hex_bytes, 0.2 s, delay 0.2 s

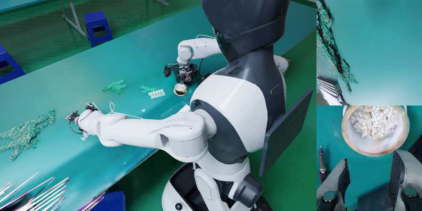R 159 893 986, 0 100 0, -1 0 100, 40. L -504 948 665, -64 66 39, 56 75 -35, 119. Camera 999, 0 76 65, 100 0 0

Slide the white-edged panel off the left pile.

800800800800800800A9E8078197F57C6802802007
